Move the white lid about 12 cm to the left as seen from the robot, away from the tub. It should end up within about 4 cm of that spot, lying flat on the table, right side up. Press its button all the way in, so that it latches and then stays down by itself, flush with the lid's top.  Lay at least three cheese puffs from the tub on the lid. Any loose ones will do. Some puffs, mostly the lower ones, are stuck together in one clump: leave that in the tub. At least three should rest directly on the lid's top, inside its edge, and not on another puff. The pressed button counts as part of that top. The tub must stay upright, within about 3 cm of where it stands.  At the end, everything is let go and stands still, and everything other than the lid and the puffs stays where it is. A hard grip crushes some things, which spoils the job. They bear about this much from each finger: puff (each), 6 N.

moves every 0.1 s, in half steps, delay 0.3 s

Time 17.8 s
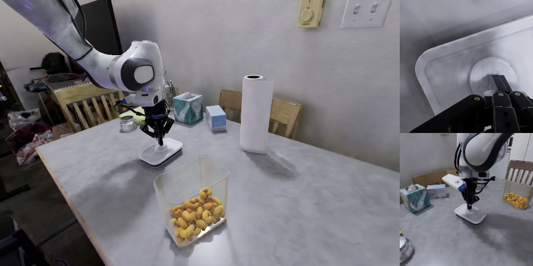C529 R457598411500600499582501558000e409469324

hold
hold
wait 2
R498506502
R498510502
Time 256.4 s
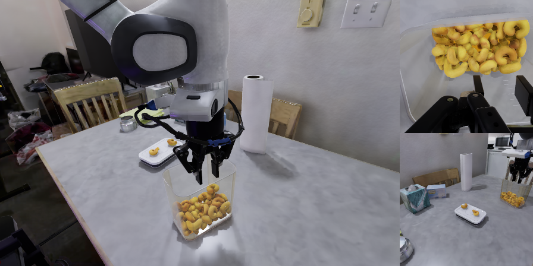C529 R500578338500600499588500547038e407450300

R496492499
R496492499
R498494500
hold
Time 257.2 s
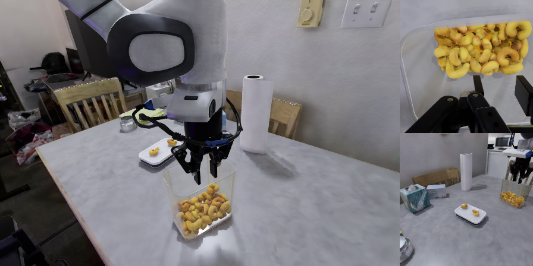C529 R499578338500600500588500547038e407449299

R498516502500488502489
R495532505502474502489
R493548507504464503492
R495560509504458503500
R496568512504456503500
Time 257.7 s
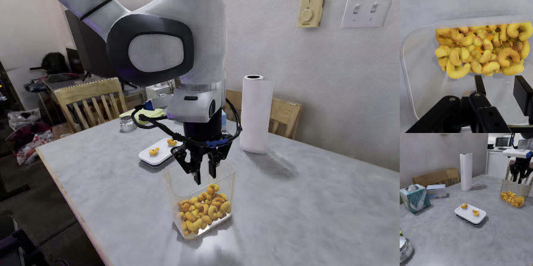C529 R498578338499600500586500552026e407449299

R500568512504458503500
R505556511504468503500
R507548511504472503500
R507542509504476501500
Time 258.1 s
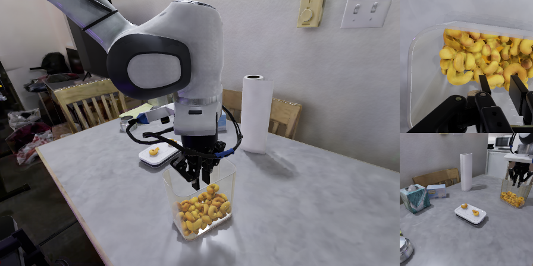C529 R496585339497600502572500569027e409451299

R509536511504478501500
R509534511504482501500
R509530509502486500500
R511530510502488500500
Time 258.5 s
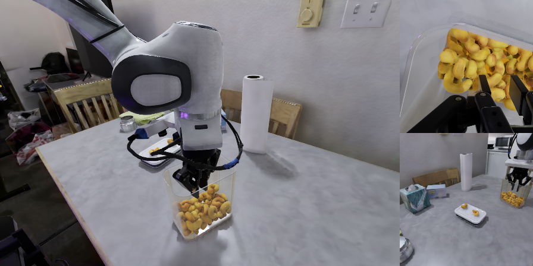C529 R495591339496600503562500579027e412453301

R511530510502486500500
R511532510502486500500
R511530508502490500500
R513524508
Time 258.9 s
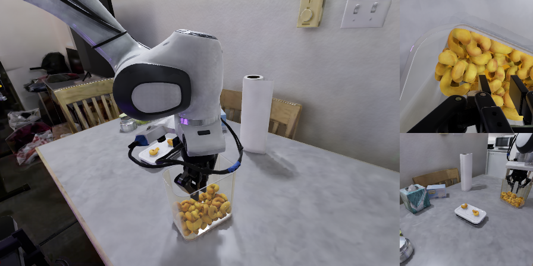C529 R494593340495600504555499583027e413454301

R513520506
R515516506
R515514508
R515514508
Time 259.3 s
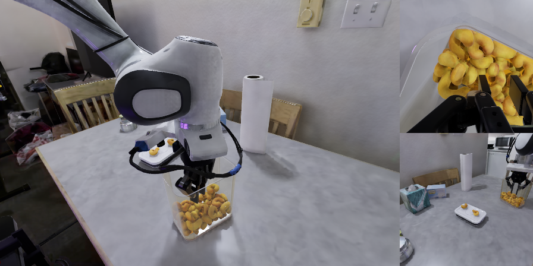C529 R494595340495600504551499586027e414455301

R513514506
R511512506
R508508503
R504502503
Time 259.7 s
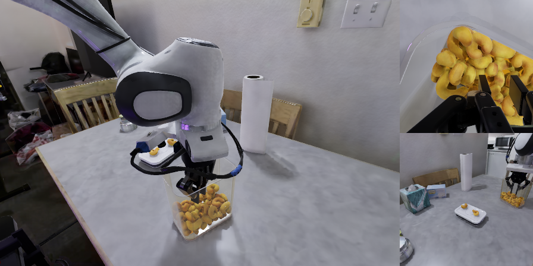C529 R495596341495600505551499586027e415455302

hold
R498496500
R496496499
R496496497
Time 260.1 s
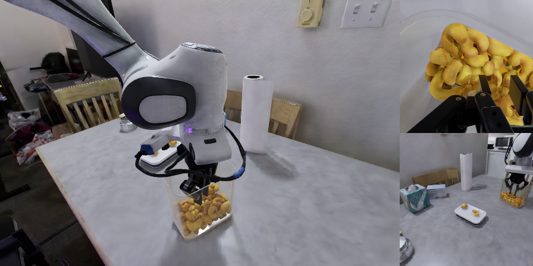C529 R496597341495600505551499586027e416457303

R496496497
R496496497
R496496497
R496496497
R496496497
R496496497
R496496497
R496496497
R496496499
R496498497
R494498497
R494500497
R494500497
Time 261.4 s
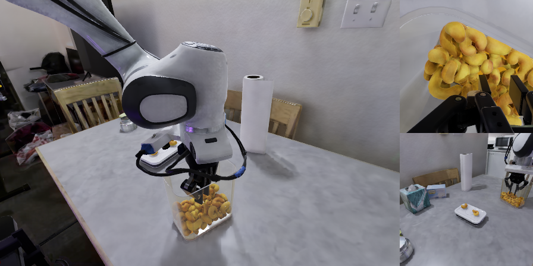C529 R496597341495600505552498586027e416457303

hold
hold
hold
hold
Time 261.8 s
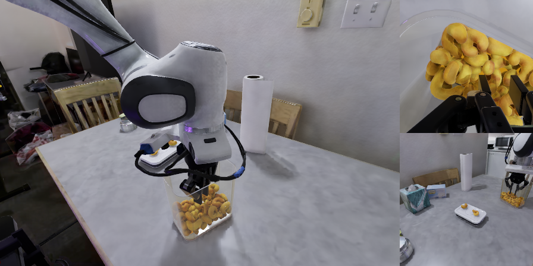C529 R496597341495600505552499586027e416456303

hold
R496506501499500510493
R492512503498502516493
R494512503498502516495
R501514508500502518500
R503520510500504518500
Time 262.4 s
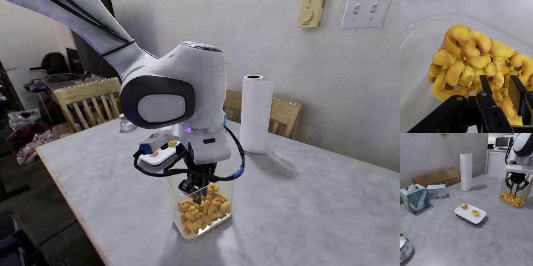C529 R494597340492600504552501586019e416456303

R507526511500504518500
R507530511497504520500
R507534511497502522500
R511530511498502516500
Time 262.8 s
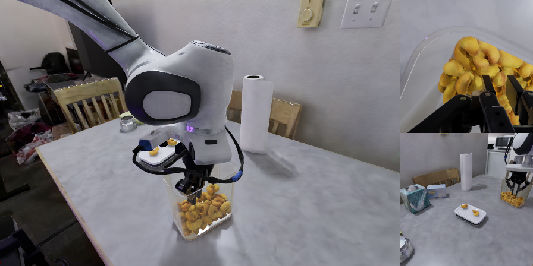C529 R491597340484599504553505585020e417457302

R517526512499502510500
R517522510
R515518510
R513516510
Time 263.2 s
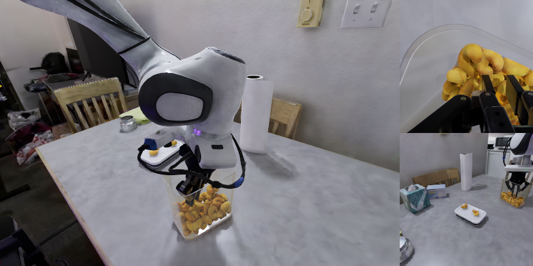C529 R490599340476597504553510584020e420460303

R513514508
R513514508
R512512504
R506508503
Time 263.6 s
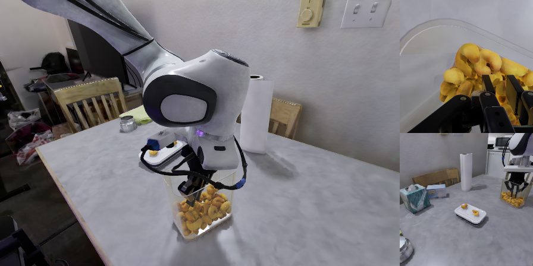C529 R491599341475597504553510584020e421461304

R502504500
hold
R498496500
R498494500
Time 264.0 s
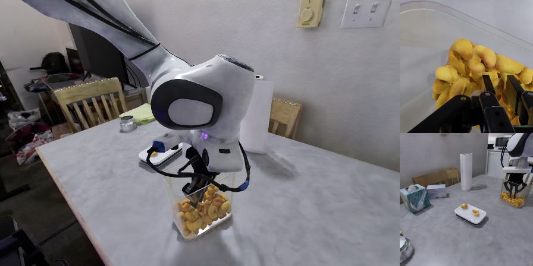C529 R492601341475597503553511584020e423463305

R496494499
R496496499
R496496499
R496496499
R496496499
R496496499
R496496499
R496496497
R496496497
R496498497
R496498497
R496500497
hold
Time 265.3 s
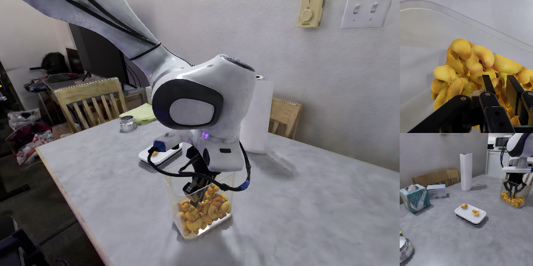C529 R493601342475597504553511584020e423463305

hold
hold
hold
hold
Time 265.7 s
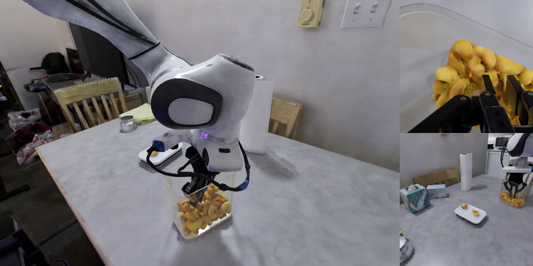C529 R492601341474597504553511584020e422463305

hold
R502500500500500498506
R502500500500500498506
hold
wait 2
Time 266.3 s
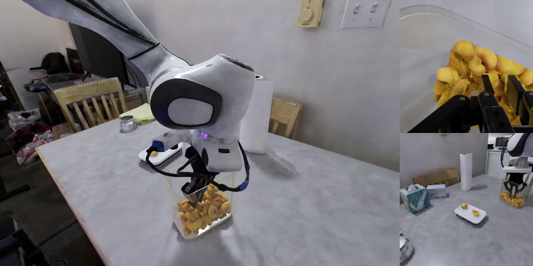C529 R492601341474597504553511584026e422463304

hold
hold
hold
hold
hold
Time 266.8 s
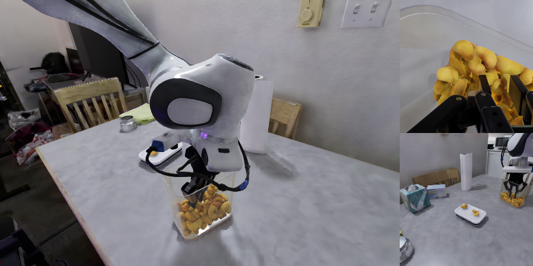C529 R492601341475597504553511584026e422462304

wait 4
R502502500500500500493
R502502500500500500493
R502504502500500500495
R502508502
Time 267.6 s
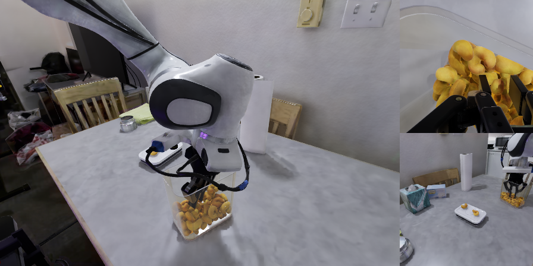C529 R492601342475597504553510584024e422462305

R502508502
R502510502
R502510502
R501510504
R501510504
R501510504
R502510502
R504510503
R504508503
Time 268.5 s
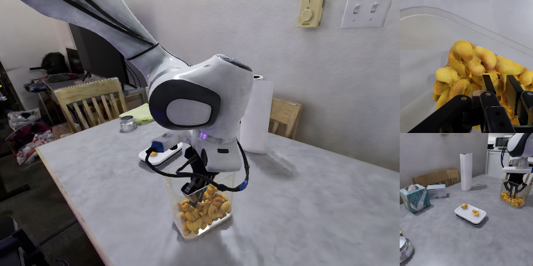C529 R492601342475597504553510584019e422463305

R504506503
R504502503
R504500503
R504498503
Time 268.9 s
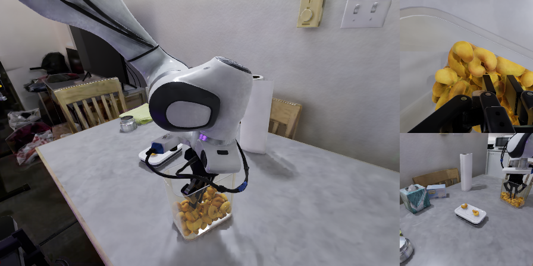C529 R492602342475597503553511584019e423463305

R504498503
R504500503
hold
hold
hold
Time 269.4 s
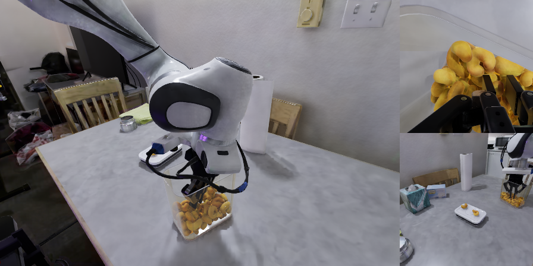C529 R492602342476597504553510584019e423463305

hold
hold
hold
R498498498500500502493
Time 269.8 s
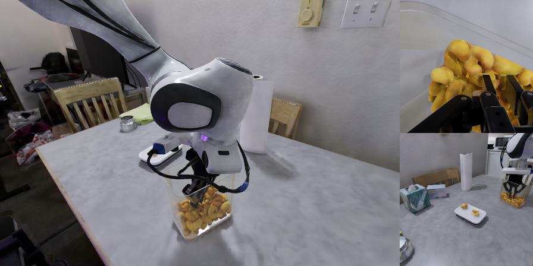C529 R493603342476597504553510584019e423463305

R498498498500500502493
R498498498500500502495
hold
hold
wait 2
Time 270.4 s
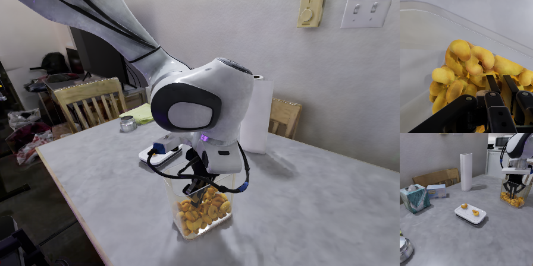C529 R492602342475597504553510584012e423464305

hold
hold
hold
hold
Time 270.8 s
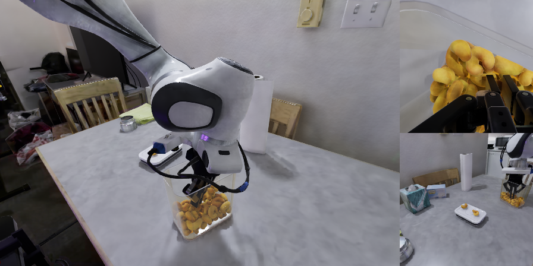C529 R492602342475597504553511584012e423464305

hold
hold
hold
R500500500500500500507
R498500502500500500507
R498500502500500500505
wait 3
R498502502
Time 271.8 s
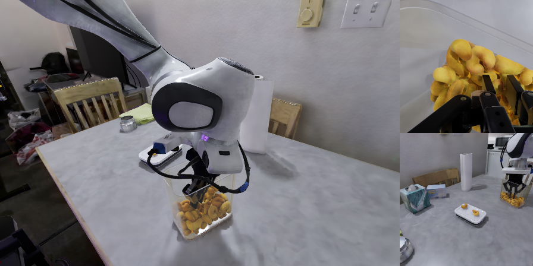C529 R492602342475597504553511584019e423464305

R498504502
R498504502
R498506502
R500506502
R500504502
R502504502
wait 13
R502502500
R500504500
hold
hold
hold
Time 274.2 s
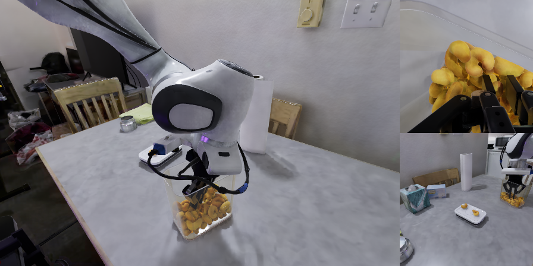C529 R492603342475597504554511584019e423464305

hold
hold
hold
hold
hold
hold
hold
hold
hold
hold
hold
R498500500
R498500498
R498498498
R498498498
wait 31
R500498500
hold
hold
hold
hold
hold
hold
hold
hold
hold
R502498500
R502498500
R502498500
R502498500
R502498500
R502498500
R502498500
R502498500
R500498500
R500498500
hold
R500498500
hold
hold
R500498500500500500494
R500500500500500500494
hold
hold
hold
hold
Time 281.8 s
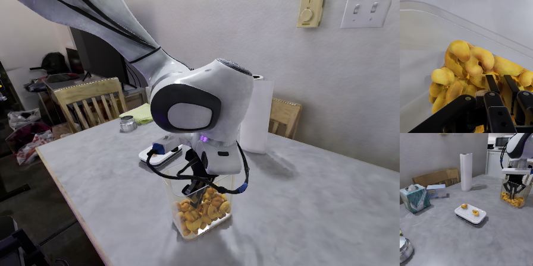C529 R492603342475597504554511584013e423464305

hold
hold
hold
hold
hold
hold
hold
hold
hold
R500502500
R500504500
R500504500
R500504502
R502504502
R502504502
R502504502
R502504500
R502504500
R502504500
R502504500
R502504500
R502504500
R502504500
R502504502
R502504502
R502504502
R502502502
R502502502
R502502502
R502502502
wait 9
R500498500
hold
R500494500
R500494500
R498492498
R498490498
R498488498
R500486498
R500484498
R500484498
R500484498
R500484498
R500484498
R500484498
R498486498
R498486498
R497490496
R495494493
R493498493
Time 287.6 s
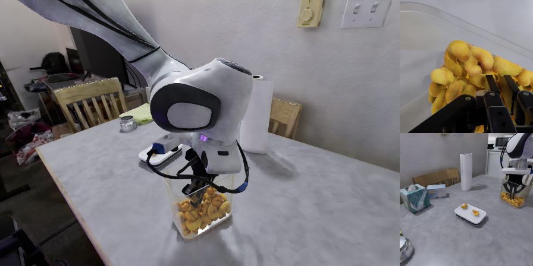C529 R492602342476597504554510584013e423463305

R491500493
R491500493
R493500495
R495498495
R496498497
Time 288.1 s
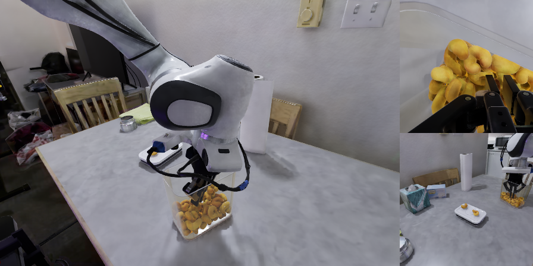C529 R492601342475597504554510584013e423463305

hold
hold
hold
hold
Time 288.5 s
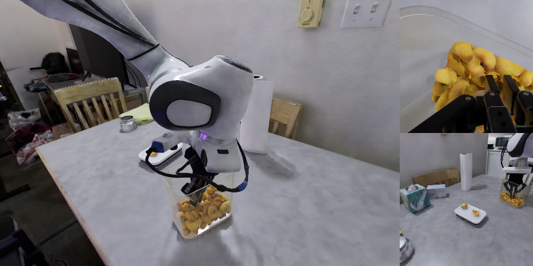C529 R492601342475597504553510584013e422463305

hold
R502502500500500500507
R502502500500500500507
R502502500500500500505
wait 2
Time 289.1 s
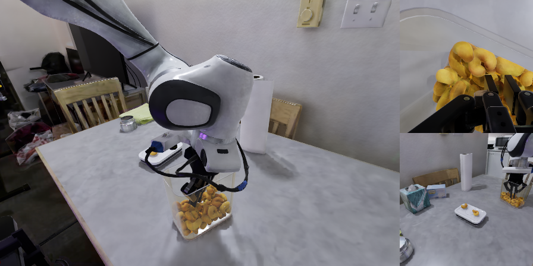C529 R492601342475597504553510584020e422462304

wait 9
R504498501499512494500
R508494499498526488500
R510490499496538481500
R508486501497544477500
R503482504501548476500
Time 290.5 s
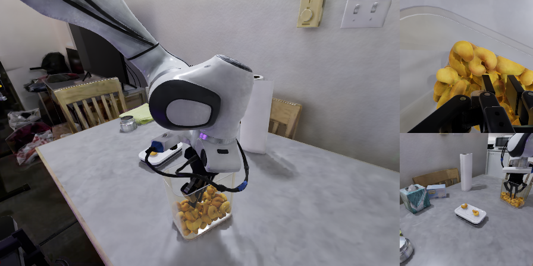C529 R492601341476597504556511582020e422462305

R501482506503548476500
R501484506507550479500
R501486504509552479500
R503488504511552479500
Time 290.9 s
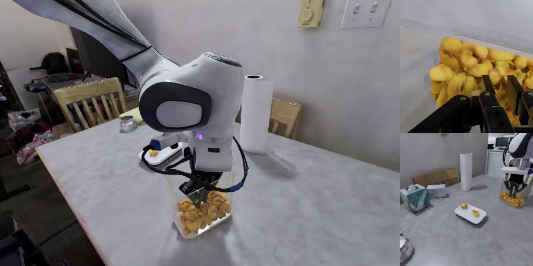C529 R495601341487599505572506569020e419460305

R504490503511552479500
R504492503513552481500
R504494503513552481500
R504496503514550484500
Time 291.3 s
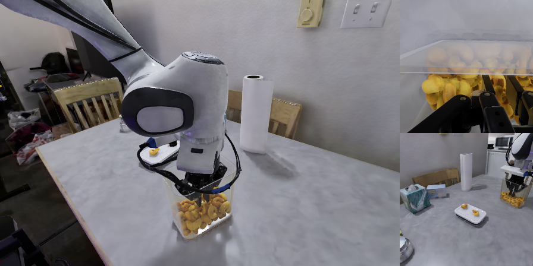C529 R497600342498600509586497551020e416458305

R504500503514548484500
R499498504512536487500
R497496504509524491500
R497492504507514495500
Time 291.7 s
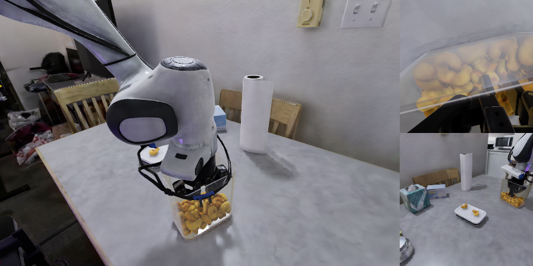C529 R499601342508599514594488530020e415458306

R497490504505510495500
R497490504504510497500
R497490504504508497500
R496492503504506497500
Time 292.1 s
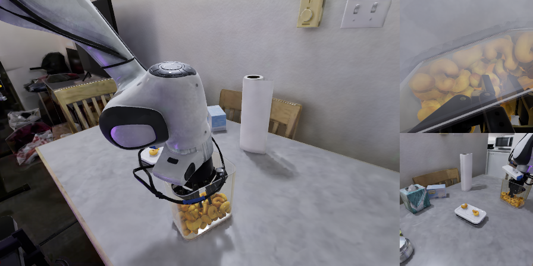C529 R498602342511598515596485524020e415458306

R496494501
R496496499
hold
hold
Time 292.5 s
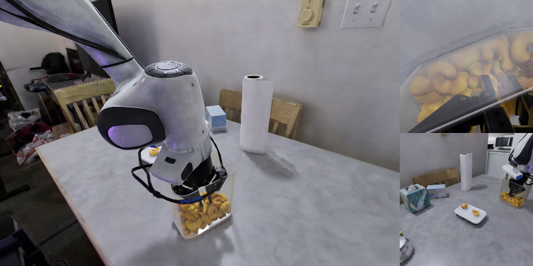C529 R498601342514598516596483520020e414457306

hold
hold
hold
hold
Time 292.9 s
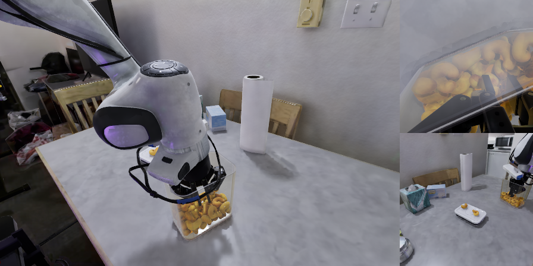C529 R498600342514598517597483519020e414457305

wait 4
R502502502500500500492
R501504504500500500492
R501506504500500500494
R501508506
R501510504
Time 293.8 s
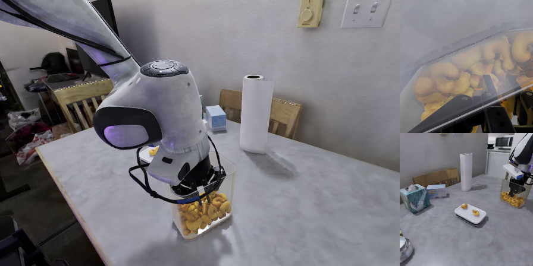C529 R498600342514598517597483519012e414456305

R503510504
R504510503
R504512503
R504512501
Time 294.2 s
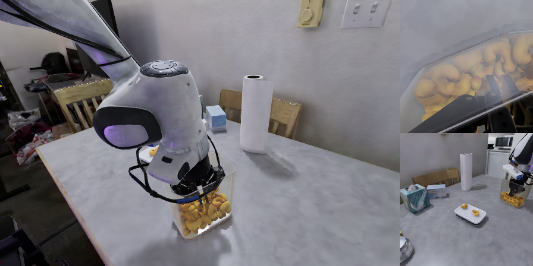C529 R497601343514598517597483520012e414457305

R506512501
R506510501
R506510501
R506510501
R508508501
R508504503
R508500503
R506498503
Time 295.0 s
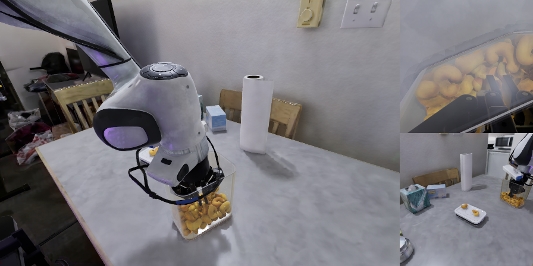C529 R497602343513598517597483520012e414457306

hold
hold
hold
hold
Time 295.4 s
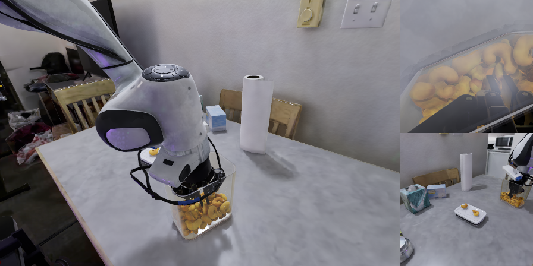C529 R498602343514598517597483519012e415458306

hold
R496500499
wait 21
R498500500
R500500498
R501502496
R501502496
R503502496
R503502496
R503502496
R503502496
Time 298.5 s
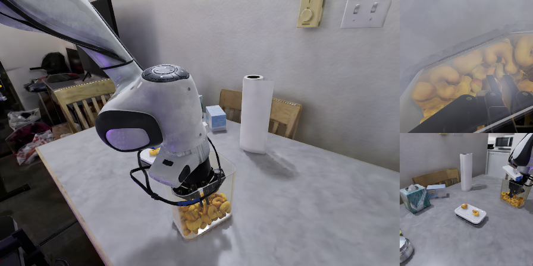C529 R498602343514598517597483520012e415458306

R503502496
R503502496
R503502496
hold
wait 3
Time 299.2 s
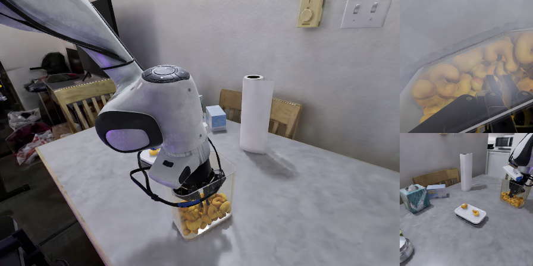C529 R498602342514598517597483520012e415458306

R502502500
R502502498
R504502499
R504504497
R504504499
R504504499
R502504498
R502504500
R502504500
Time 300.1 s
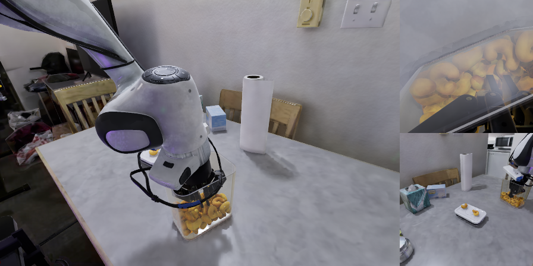C529 R498603342514598517597483520012e415458306

R504502501
R504502501
R504502501
hold
hold
hold
hold
hold
R504502501
R502502498
R502502498
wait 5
R500498500
R500496500
R498494500
R498492500
R496490499
R496486499
R496484501
R496482501
R498480502
R497476504
R497476504
R496476501
R494478501
R492478501
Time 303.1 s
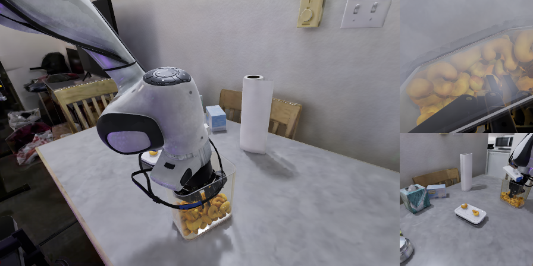C529 R499603342514598517597483519012e416458306

R492480501
R490480501
R490482501
R486486500
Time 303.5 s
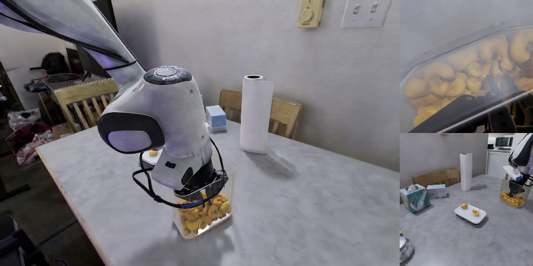C529 R500602342515597517596482519012e416458306

R484492496
R487498494
R491500495
R495502495
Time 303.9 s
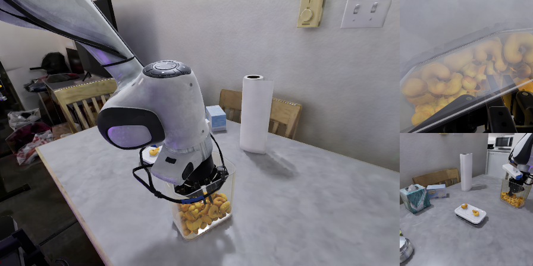C529 R500600343515597517596482520012e414457305

hold
hold
hold
hold
